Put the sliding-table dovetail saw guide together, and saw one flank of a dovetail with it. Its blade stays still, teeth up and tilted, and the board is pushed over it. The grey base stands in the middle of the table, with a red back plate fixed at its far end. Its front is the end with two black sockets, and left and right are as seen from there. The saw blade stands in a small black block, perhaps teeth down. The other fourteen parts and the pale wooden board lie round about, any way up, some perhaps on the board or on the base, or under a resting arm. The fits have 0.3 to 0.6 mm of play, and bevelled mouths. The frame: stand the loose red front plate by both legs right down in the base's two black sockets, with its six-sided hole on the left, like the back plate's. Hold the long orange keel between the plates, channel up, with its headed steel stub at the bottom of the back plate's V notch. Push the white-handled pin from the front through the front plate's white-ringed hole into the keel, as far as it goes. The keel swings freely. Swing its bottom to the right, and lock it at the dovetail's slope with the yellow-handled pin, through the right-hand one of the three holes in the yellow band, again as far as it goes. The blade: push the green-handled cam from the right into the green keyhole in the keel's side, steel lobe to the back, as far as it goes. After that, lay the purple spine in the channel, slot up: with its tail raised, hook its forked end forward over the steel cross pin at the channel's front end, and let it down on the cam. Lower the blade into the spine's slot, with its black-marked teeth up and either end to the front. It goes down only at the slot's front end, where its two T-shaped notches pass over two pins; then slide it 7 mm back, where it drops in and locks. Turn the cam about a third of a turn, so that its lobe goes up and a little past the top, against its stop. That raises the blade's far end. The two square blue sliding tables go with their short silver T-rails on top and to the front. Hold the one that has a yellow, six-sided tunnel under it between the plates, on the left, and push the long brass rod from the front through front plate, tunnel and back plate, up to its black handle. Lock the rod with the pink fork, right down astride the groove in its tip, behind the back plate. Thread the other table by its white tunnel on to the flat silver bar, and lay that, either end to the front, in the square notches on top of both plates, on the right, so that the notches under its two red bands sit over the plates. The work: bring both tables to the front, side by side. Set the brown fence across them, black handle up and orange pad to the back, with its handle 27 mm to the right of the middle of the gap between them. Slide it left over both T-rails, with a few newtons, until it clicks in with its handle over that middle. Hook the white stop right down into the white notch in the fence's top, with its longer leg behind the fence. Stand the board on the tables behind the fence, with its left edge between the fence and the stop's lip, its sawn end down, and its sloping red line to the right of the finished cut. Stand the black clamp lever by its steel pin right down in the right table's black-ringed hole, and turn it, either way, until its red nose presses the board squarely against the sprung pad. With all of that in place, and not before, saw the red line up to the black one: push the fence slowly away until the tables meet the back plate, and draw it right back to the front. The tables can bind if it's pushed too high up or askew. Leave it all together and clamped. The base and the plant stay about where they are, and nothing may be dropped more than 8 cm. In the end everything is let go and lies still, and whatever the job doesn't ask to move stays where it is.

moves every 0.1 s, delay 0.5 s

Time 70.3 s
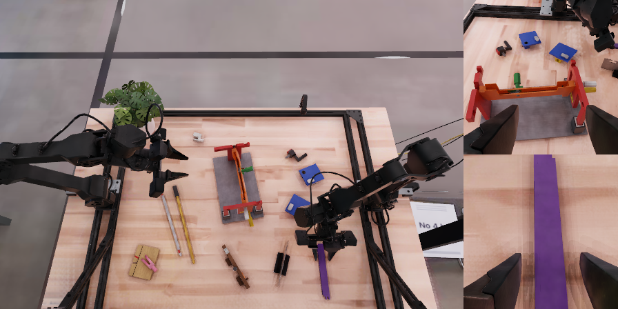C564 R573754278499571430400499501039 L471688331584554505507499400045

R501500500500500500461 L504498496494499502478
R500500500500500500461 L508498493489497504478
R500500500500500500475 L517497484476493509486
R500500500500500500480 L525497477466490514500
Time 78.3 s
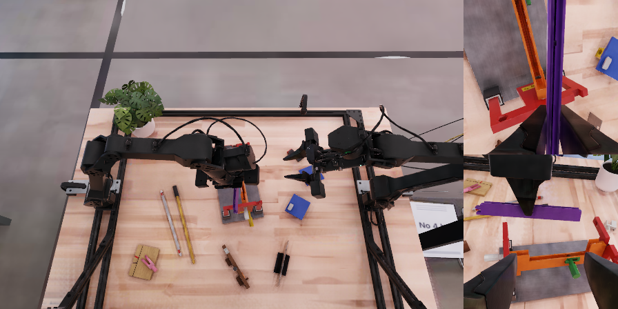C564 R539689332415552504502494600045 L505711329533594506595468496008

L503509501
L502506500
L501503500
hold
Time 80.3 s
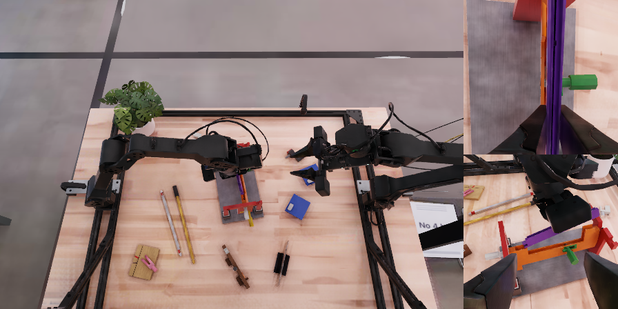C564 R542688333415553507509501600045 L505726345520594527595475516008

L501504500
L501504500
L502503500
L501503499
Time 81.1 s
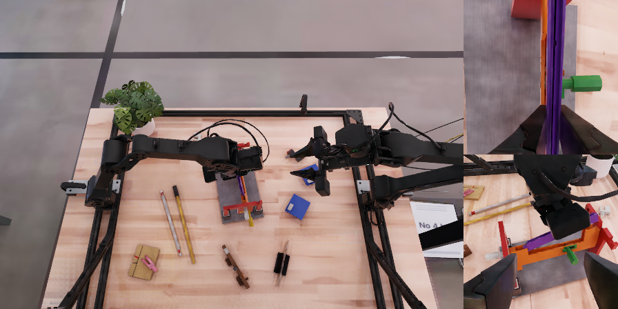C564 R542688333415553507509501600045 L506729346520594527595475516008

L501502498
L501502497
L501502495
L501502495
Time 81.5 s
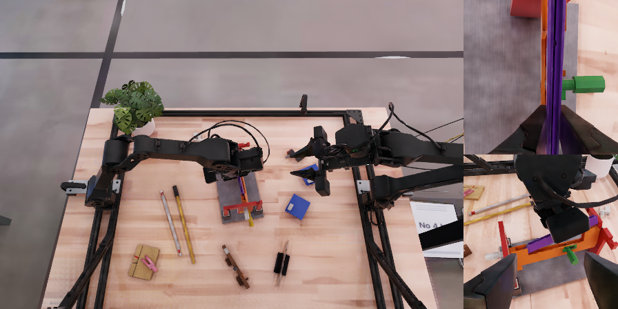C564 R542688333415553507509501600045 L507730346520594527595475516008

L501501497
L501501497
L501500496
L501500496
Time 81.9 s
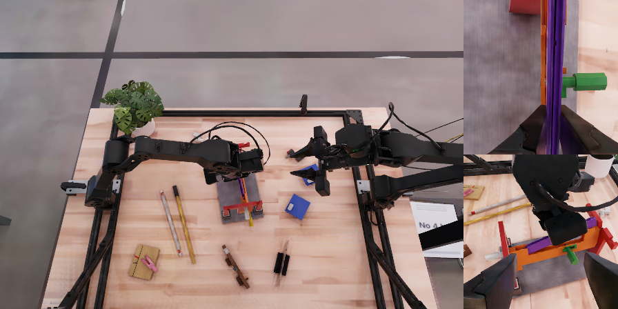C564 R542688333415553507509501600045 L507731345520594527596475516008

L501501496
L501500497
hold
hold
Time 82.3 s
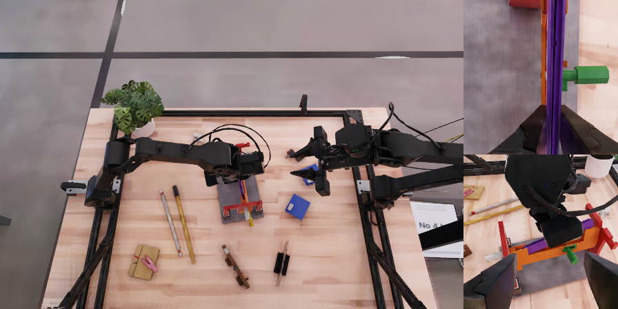C564 R542688333415553507509500600045 L507731343520594527596475516008

hold
hold
hold
hold
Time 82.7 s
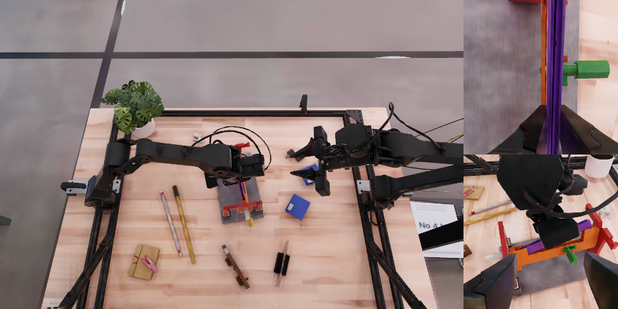C564 R542688333415553507509500600045 L507732342520594527595475516008

L501502500497501499493
L501504502494501498493
L501506502491502498493
L502507502489503498493
L501508502488503498493
L501508501489503498493
L501505500492503499493
L500504500495502500493
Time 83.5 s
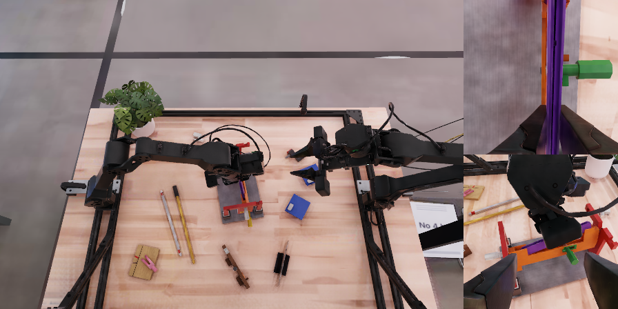C564 R542688333415553507509500600045 L508733342522595522595474517008

L499493499509498502514
L496486498522494504512
L498488498518495503510
L498496501506498501500
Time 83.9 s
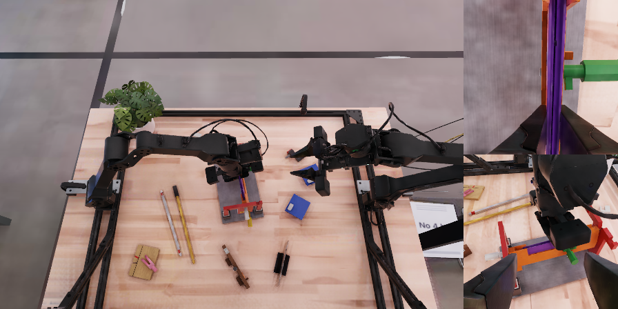C564 R542688333415553507509500600045 L508736343525597506595474517008

L499500502
hold
hold
hold
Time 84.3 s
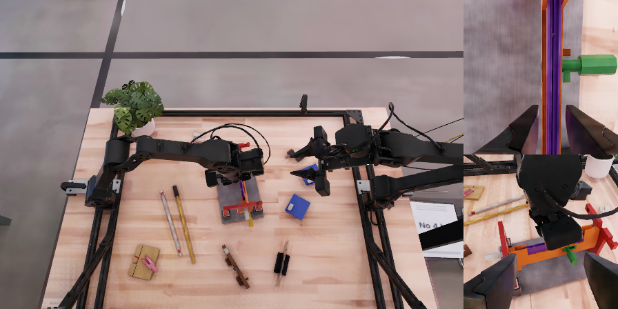C564 R542688333415553507509500600045 L508733342522595521595475516019

hold
R495506493502496496475 L499497500
R491511487504492493475 L498494498501500500500
R485525471509481486485 L497486496502499500500
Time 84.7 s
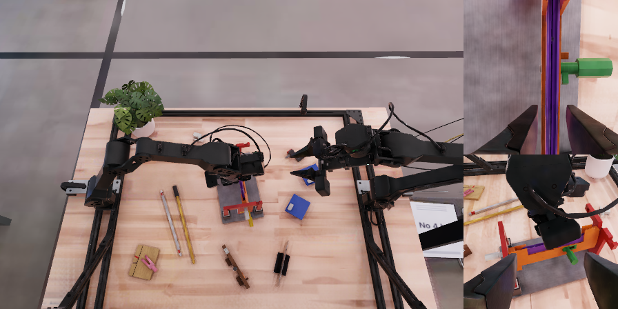C564 R542688333415553507509500600045 L508732342521595523595475516019

R481535459512473482500 L496481494503499501500
R483543449513468479500 L493474494503506499526
R487545448513467480500 L490471495504513497526
R493547447513465481500 L482461495506528494516
R498547447512465481500 L476454494508539491500
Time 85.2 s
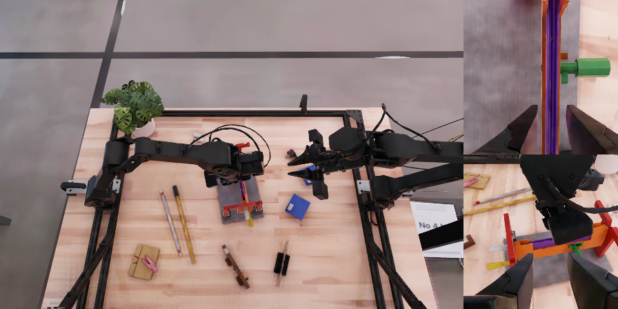C564 R540691329419558503500496600021 L507731342521595524596475516019

R505548447511465482500 L471453493513544489500
R511548448510465483500 L468457494516542487500
R514544455508468485500 L466464493520540487500
R515538461506472487500 L464467492522539486500
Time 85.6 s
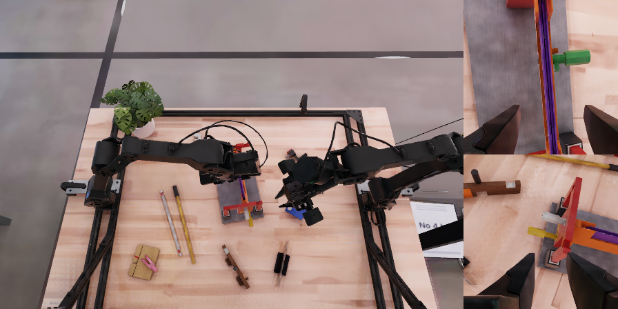C564 R534708309442580483455485588021 L504720339526593526596472502044

R512527475504481491500 L464474491526537486500
R509517485502488494500 L464477492527535485500
R504507493501495498500 L468484493527529486500
R501503497 L472488493525525487500
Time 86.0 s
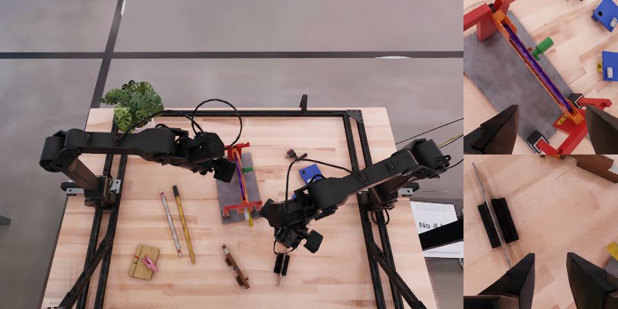C564 R537727289474593475416491554021 L492701337553583518575463445045

L481493494518516491500
L488497497512510494500
L495499499505504497500
hold
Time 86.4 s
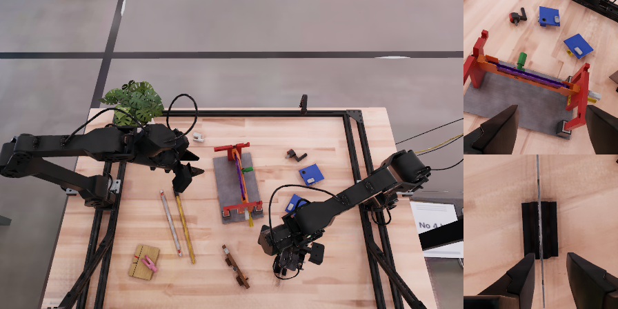C564 R541737280492597475405500531021 L478691334575565510530480407045

hold
hold
hold
R500507498
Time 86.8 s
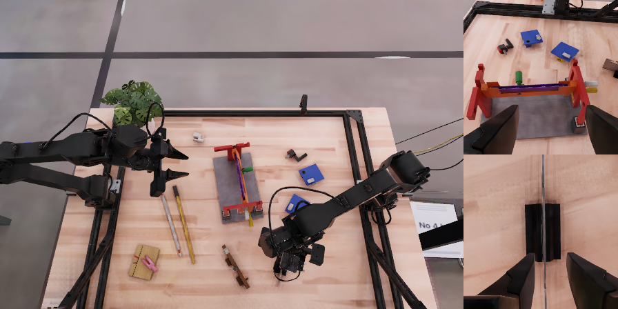C564 R541737279492597475405500530021 L471688332584554506508499400045

R500513496
R500519494
R499521492
R499520494
R499516496
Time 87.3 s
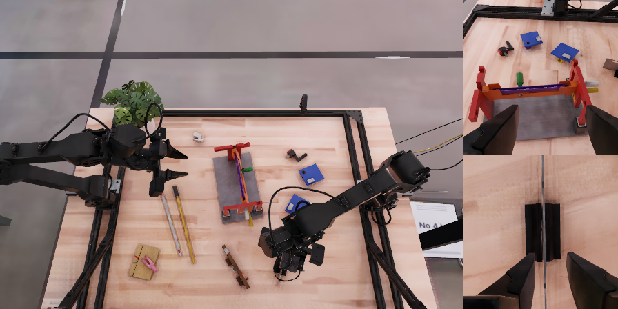C564 R541737279492597475405500530021 L471688332584553506507500400045

R499510498
R499507498
R500503499
hold
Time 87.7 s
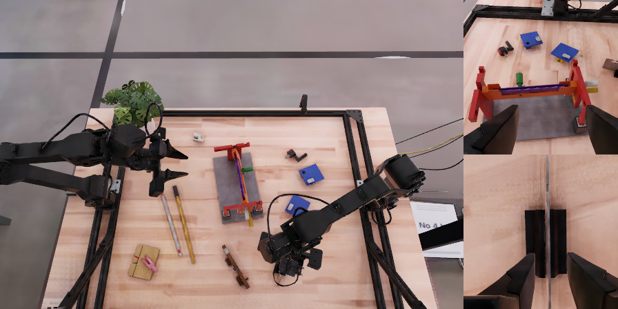C564 R541745277492597476405500530021 L471688332584553506507500400045

hold
hold
R500500500500499500480 L504500498494499502471
R500500500500499500480 L508500495488498503471
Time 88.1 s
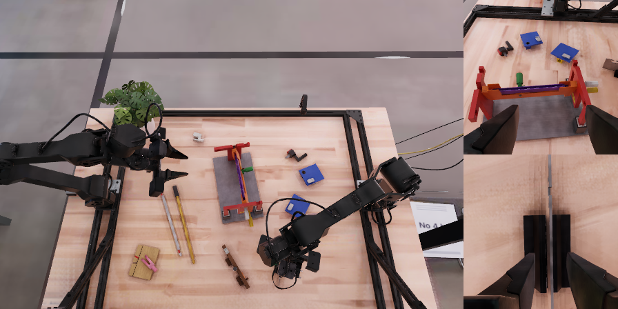C564 R541749276492597476405500530021 L471688332584553506507500400045

R500500500500500500491 L516500490475495507482
L522500487466492511500
R500496500 L526500485460490514500
R500493500 L527501485459489516500
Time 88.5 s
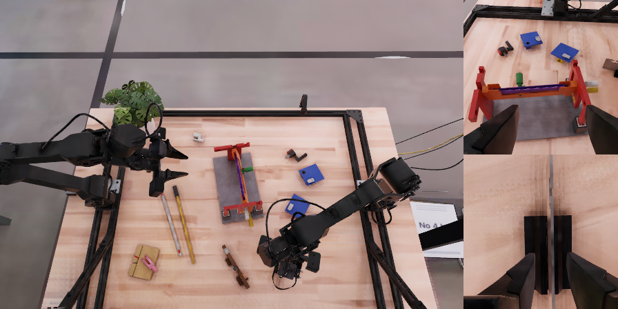C564 R541749276492597476405500530015 L471688332584554505507499400040

R499484500 L527502487460487518500
R500478500 L526502488461486519500
R497477505504499503499 L525503490462486520500
R493479511509497506499 L525504492462486521500
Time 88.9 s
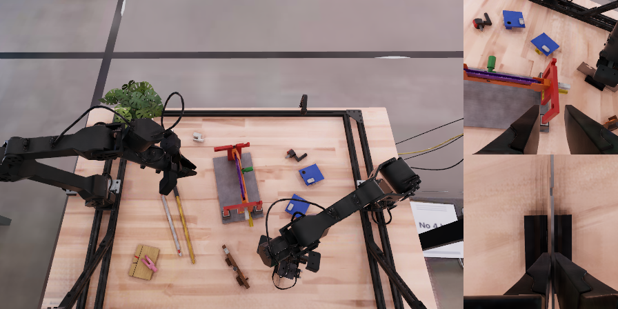C564 R541749276492597476405500530002 L478688328578562491518465408017

R484479525521493512499 L525505494464485523500
R478478535531490517499 L524505494465485525500
R476473541536488518499 L523506496465485526500
R477468540537488516499 L523505498466484526500
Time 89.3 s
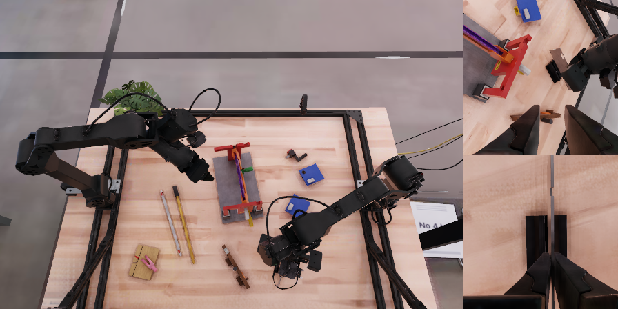C564 R541743276492597476405500530002 L488689323567569471543433439017

R480465538538489514499 L523506501467484527500
R481463537539490514499 L522506502467485528500
R484462533539492512499 L521507503468486529500
R486461530540493511499 L521508505468487530500
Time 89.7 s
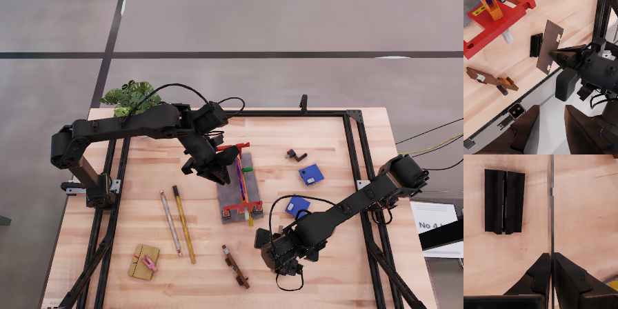C564 R534734286476597506404476515002 L499691320552567447576436494017

R490463523536495509499 L519507506472488528500
R494465516533496507499 L516507506475490525500
R497475509523498504499 L511504505483493517500
R499484506515500503499 L507503504489496511500
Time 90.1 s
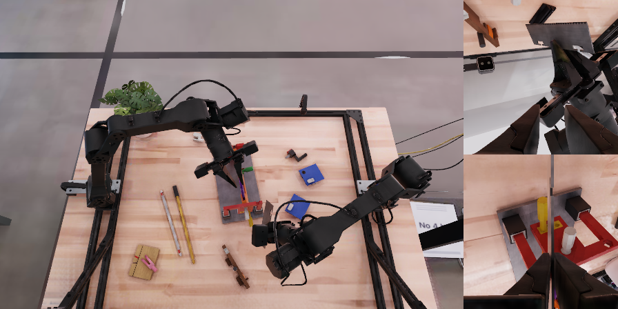C564 R526720301454576546411459481002 L508695320543556429590476535017

R499492502506500501499 L503501502496499504500
R500497500
hold
hold
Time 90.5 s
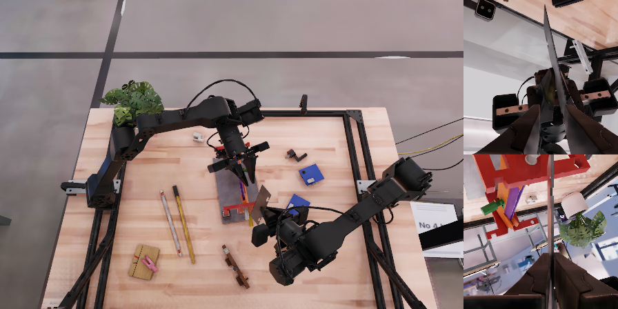C564 R522706309443542570418464455002 L515698322537542417583524550017

hold
L503501495
L506501489499500499500
L509503483498500499500
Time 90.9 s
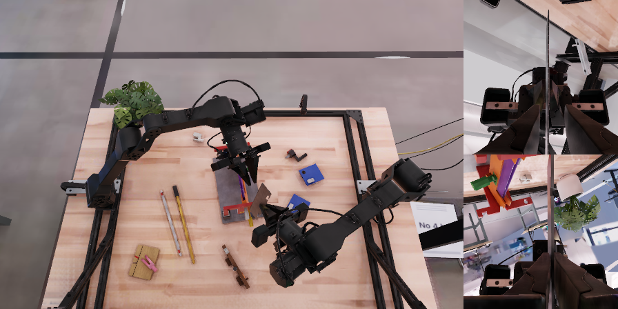C564 R522704310442535574419467451002 L516699323537539415580533550017

L510503482498501499500
L508504484
L505504488
L503503492
L502502494
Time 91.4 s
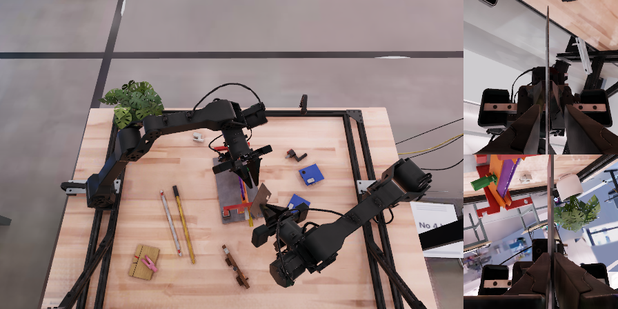C564 R522704310442535573419467451002 L518699321537538415580532550017

L501501497
hold
L500499501500499500484
L500500500500500500484
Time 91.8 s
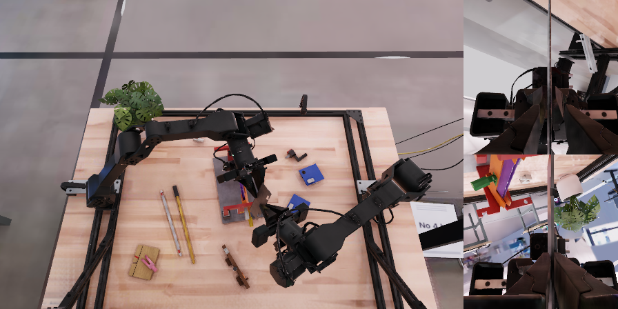C564 R522704310442535573419467451002 L521701314536536414581533548017

L500500500500500500494
hold
hold
hold
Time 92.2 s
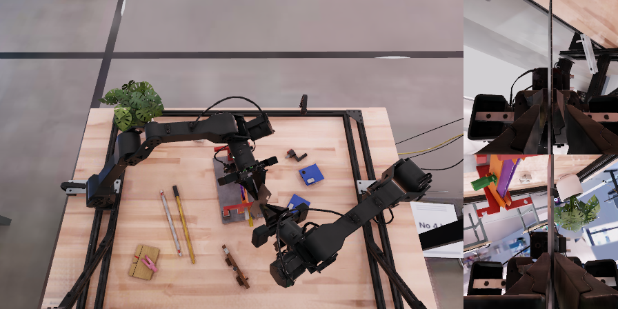C564 R522704310442535573419467451002 L521701313537536414581533548012

hold
hold
hold
hold
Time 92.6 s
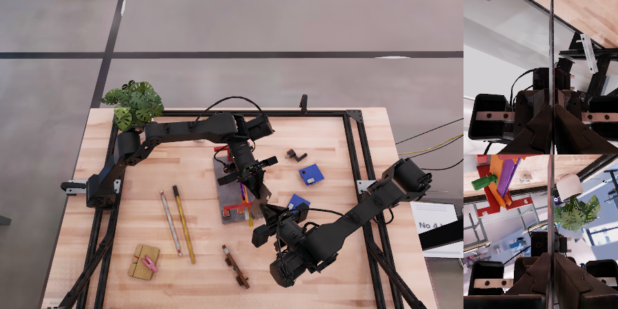C564 R522704310442535573419467451002 L521701313537536414581533548002

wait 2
R500500500500500500514
R500500500500500500512
R500500501500500500509
hold
R504498496
R508495490
R511494486
R511494485
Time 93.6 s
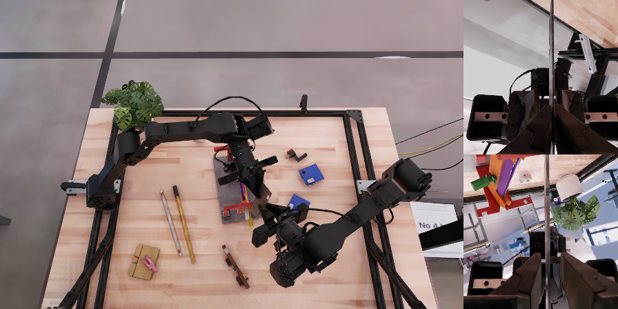C564 R522704310442535573419467451013 L521701314537537415581532549002

R511489492495501503532 L492496500505499501499
R511484499491502506532 L485493501510498502499
R520471505481505512521 L473498504524498503499
R528461508473508517500 L465508507535499505499
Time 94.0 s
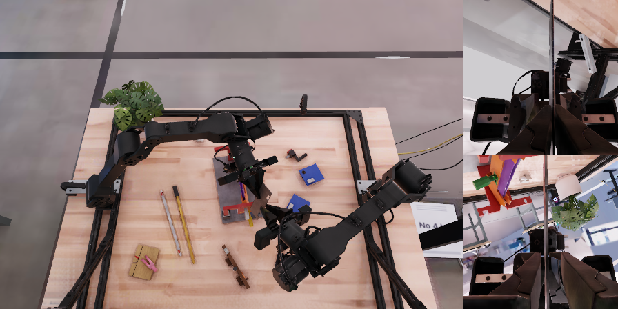C564 R524702308442535573419467451013 L521701314537537415581532549002

R531467515466512519500 L467521513542501506499
R530478521464514518500 L473529518544503507499
R523494523463517515500 L478527525545505507499
R517503523463518514500 L480522528544507507499
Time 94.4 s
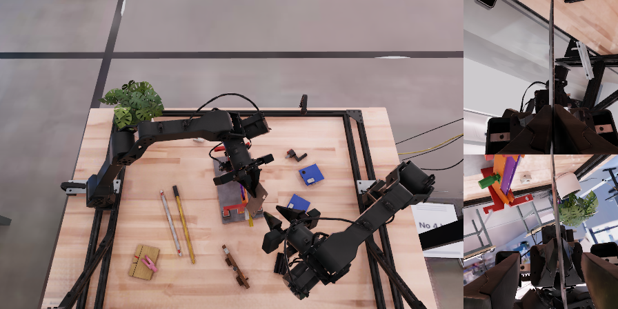C564 R529697305441538572420458456043 L517700314537546419580529553002

R510511521464519513500 L482514533543508507499
R506513519464519514500 L484509535544509507499
R502513517464518515500 L494506536543511508499
R500511516464518516500 L502505538543511508499
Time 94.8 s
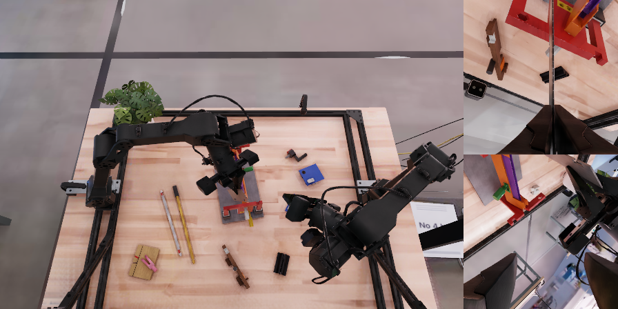C564 R540685312442553561431428497045 L505707320529586457581503559002

R498508515465517517500 L513512530535510508499
R496505514465516519500 L521519524527508506499
R495500515465515521500 L517519512514504504499
R495497515466514522500 L509515505506501501499
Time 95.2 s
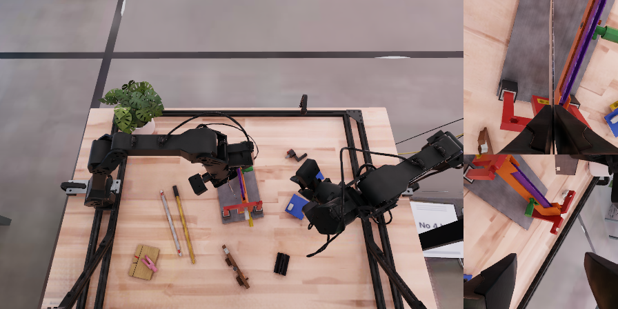C564 R544689320445570545452429551045 L498712332517598511589480542002

R497493514470511522500 L504509500
R498490512474509521500 L502506500
R500490509483506515500 L501503500
R500493506489503510500
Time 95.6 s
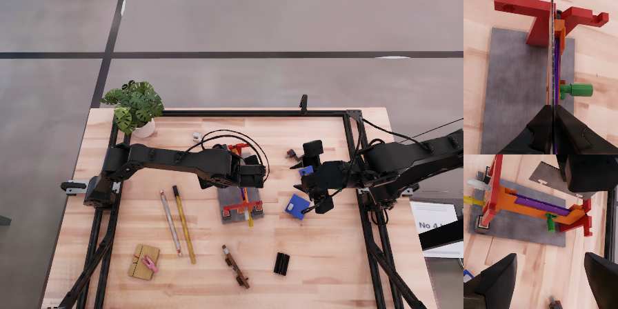C564 R543692327435572524484456588045 L503718343512586550595475519002

R501497502496501505500
hold
hold
hold
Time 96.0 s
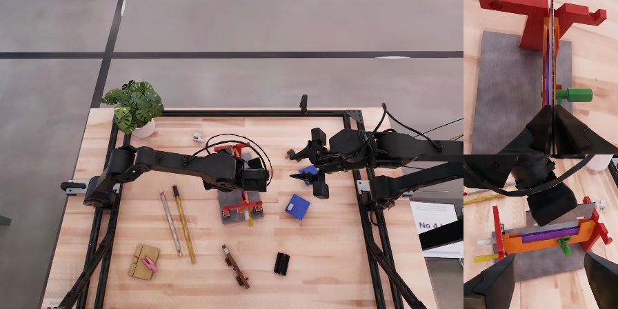C564 R542689332419558510508493599045 L505722344512584552595475518002

hold
hold
hold
L500500499
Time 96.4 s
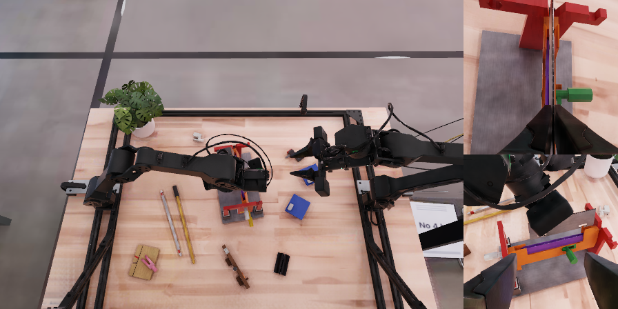C564 R542688333416553508509500600045 L505722344512584552595475518002

L500500497499501501499
L502499496
L501500496
L501499497
L500500497
L501499496
L501500496
L502500496500500501499
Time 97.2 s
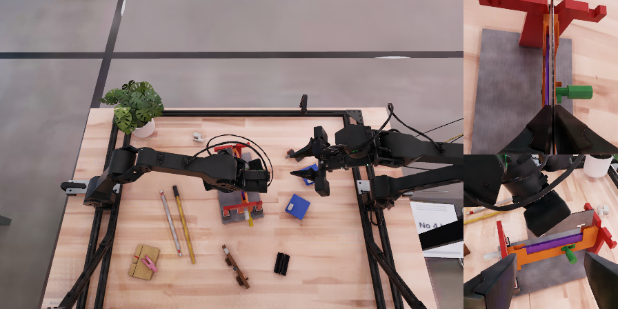C564 R542688333416553508510500600045 L505722343512585552596476517002

L501500497
L501502498
L501503499
L501504499
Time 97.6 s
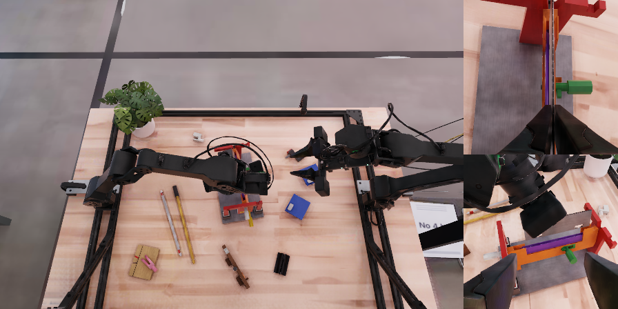C564 R542688333416553508510500600045 L505722342512585552596476517002

L501504499
L501504499
L501505500
L501504500
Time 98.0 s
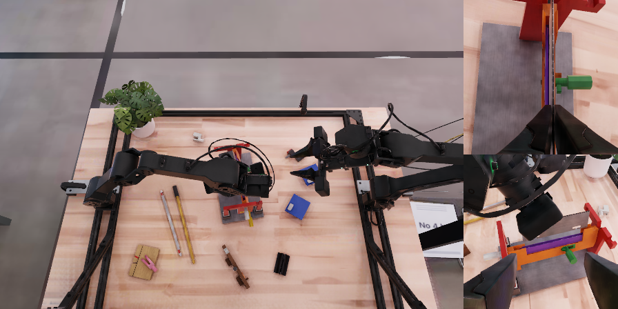C564 R542688333416553508510500600045 L506722341511585552596477517002

L501504500
L501504500
L501504500
L501504500
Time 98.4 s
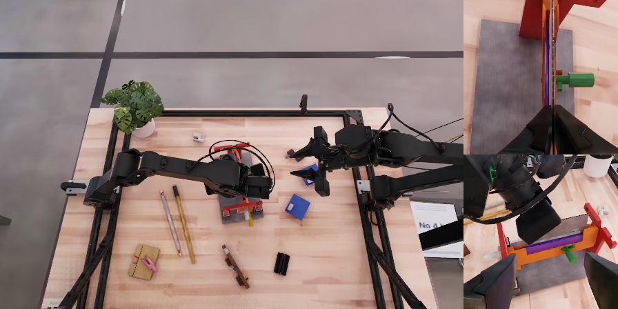C564 R542688333416553508510500600045 L506724340511585552596477517002

L501504500
L501504500
L501503500
L500503500
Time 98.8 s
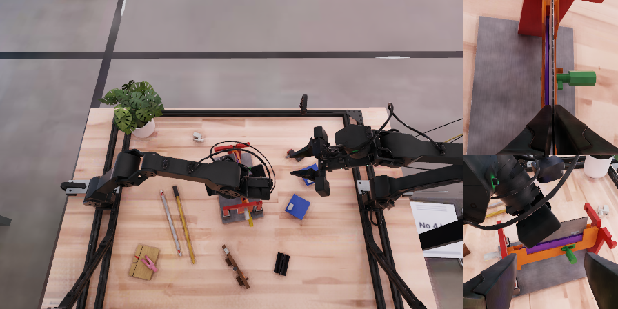C564 R542688333416553508510500600045 L507725340511585552596477517002

L501503499
L501504499
L502503498
L501503499
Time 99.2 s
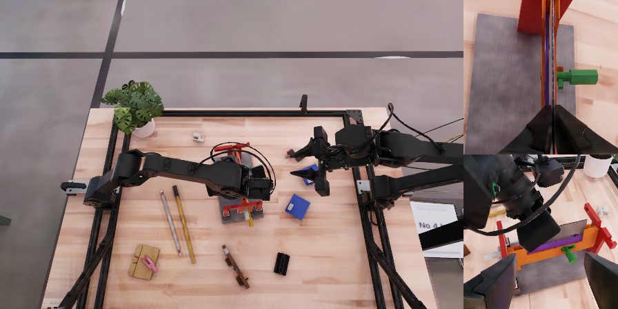C564 R542688333415553508510500600045 L507727340511585552596477517002

L500503500
L501504500
L501505500
L501504500
